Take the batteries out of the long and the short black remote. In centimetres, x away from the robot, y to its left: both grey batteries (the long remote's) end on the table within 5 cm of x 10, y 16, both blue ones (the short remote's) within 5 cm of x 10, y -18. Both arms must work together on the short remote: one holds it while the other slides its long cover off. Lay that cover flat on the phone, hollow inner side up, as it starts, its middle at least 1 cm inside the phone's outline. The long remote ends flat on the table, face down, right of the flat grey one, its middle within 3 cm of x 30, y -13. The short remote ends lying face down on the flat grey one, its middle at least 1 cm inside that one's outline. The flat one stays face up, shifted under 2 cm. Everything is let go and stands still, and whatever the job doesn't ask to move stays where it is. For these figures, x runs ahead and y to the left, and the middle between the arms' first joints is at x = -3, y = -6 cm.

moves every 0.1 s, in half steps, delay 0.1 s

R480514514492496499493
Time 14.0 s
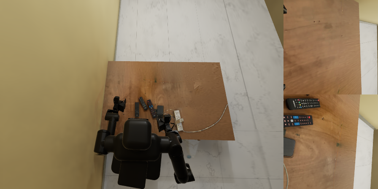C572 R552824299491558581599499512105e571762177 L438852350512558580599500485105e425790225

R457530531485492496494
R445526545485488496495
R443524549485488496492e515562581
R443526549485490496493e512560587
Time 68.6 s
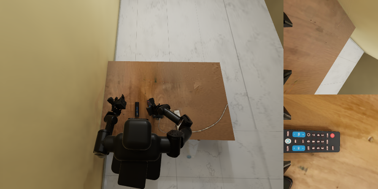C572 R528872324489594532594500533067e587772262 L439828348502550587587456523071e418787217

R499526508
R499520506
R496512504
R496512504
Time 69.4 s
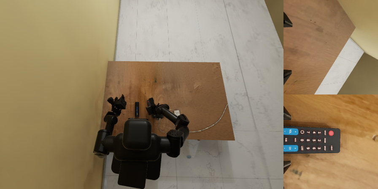C572 R528878326489594531594500533067e583774263 L439828348502550587587456523071e418787217

R498506502500500500477
R498502502500500500477
R498502500500500500464
R498502500500500500475
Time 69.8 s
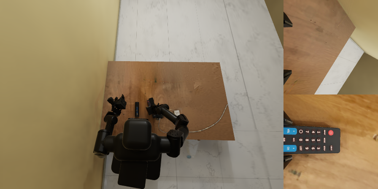C572 R528879327489594531594500533046e582774264 L439828348502550587587456523071e418787217

R498502500500500500480
R498502500500500500480
R500502500500500500480
hold
R500472500 L515496494497508492500
R500442500 L531494486494516483500
R498450504 L519492492497512488500
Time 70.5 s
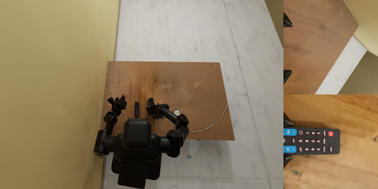C572 R527874326489595530594500533046e584773263 L443828346510552585585451520071e416787217

R497450510503500506490 L517492492497512488500e460490507
R496442504501502510490 L531492486494516483500e455488507
R495438511500506520490 L536492484494520481500
R493446513499508526490 L541490485496522480500
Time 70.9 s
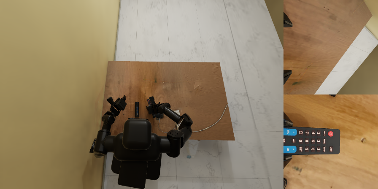C572 R526864327482593531594508532046e590770262 L449827343526553581580442513071e410785217

R495458513498508532490 L533490486494520481500
R493462513498510536490 L531490486494518481500
R495464513498510536490e523496471 L531492486494518481500
R493464511498510536490 L533494486494520481500
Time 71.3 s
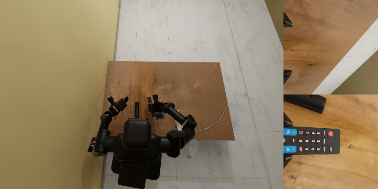C572 R524856329461587531591532526046e595767259 L457825339545551573572430505071e406784220

R493464511498512536490 L531492486494520481500
R495464511496512537490 L531492486493518479500
R495464513496510537490 L533494486493518479500
R498466514498510536490 L533494486492520481500
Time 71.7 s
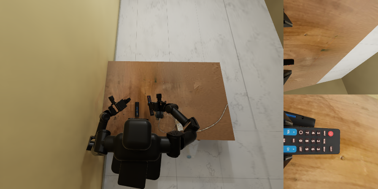C572 R521848331440574532580556519046e598766254 L464823336562546563560420499071e403783224

R500466514498512536490 L535494486492520481500
R497468510496512537490 L535494486494520481500
R497468512496510537490 L536496484493520479500
R497468512496510537490 L534496484491520479500
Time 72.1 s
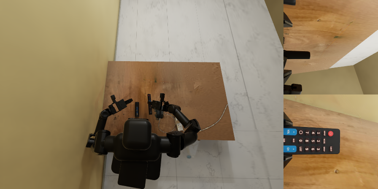C572 R519841333425556536563577513046e599767252 L472821333577538551546411496071e402783230

R496466515496512537490 L534496484492520481500
R491466513496510537490 L534496484494520481500
R491466513496510537490 L536494484494520481500
R493466513496510537490e481520488 L536496484492520481500
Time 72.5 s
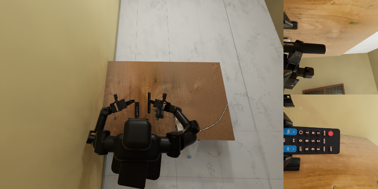C572 R517833336415535540541591507046e597769251 L480819329589527537531405495071e402783237

R491466511496510539490e479522488 L536494484491520479500
R491464513496512539490 L536496484491520479500
R493466513496512537490 L538496483492520481500
R493466511496510537490 L537496486494520483500
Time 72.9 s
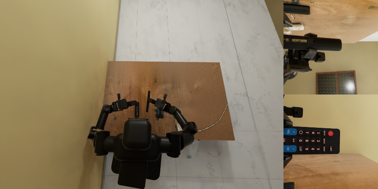C572 R515825338412512546515599504046e594772250 L487818325596514523515401497071e404783245

R495480507499506522490 L523498491497512488500
R497488506499504512490 L520504500
R499486506499504512490 L522506501
R498488504497504512490 L526504501500502500500
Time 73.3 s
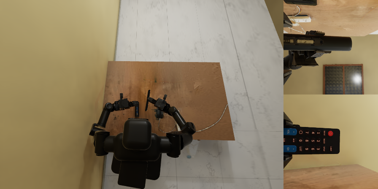C572 R514822339413501549502600502046e591774250 L492817324598509517509400498071e407783250

R498490502499502510490 L520502502
R498490504499502510490 L517502504500502500500
R498492504499502508490 L515502504
R498490504499502508490 L514502502
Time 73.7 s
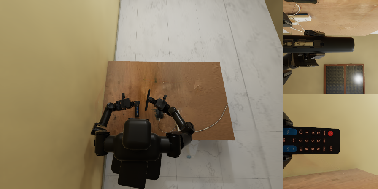C572 R514821339413496550496600501046e590775250 L496817324598508516509400498071e409784251

R501488506501502508490 L516502500498502500500
R500492504501502506490 L512504501
R500494504 L504502502
R500494504
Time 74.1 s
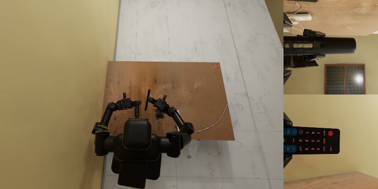C572 R514820340414493551493600501046e589775250 L498818325598509516509400499071e411784253

R500496502
R500496502
R500496502
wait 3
L527506503
L547510505498500500500
L551508504
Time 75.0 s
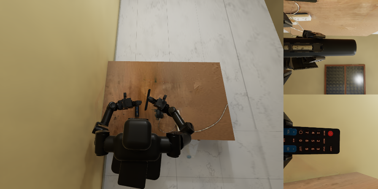C572 R514819340414493551492600501046e589775250 L502819325598509515509400499071e413785254

L539506506
L531504506
L527504505
L519504504
